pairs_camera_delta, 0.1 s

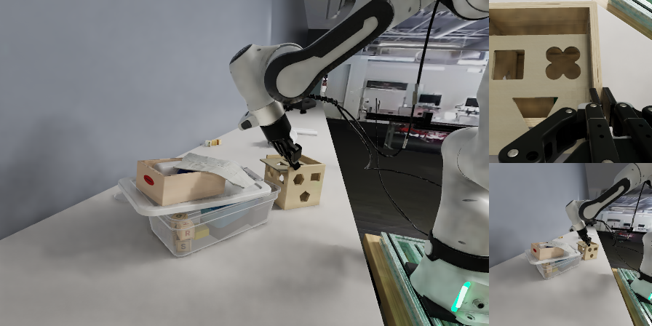R 148 5 754, 47 75 46, 40 29 -87, 10. Camera 358, 7 -95 -29

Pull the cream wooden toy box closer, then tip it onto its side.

position x=+15 y=+3 z=-18 rotation rx=-1.2 ry=-3.2 rz=-1.0 grip=-9
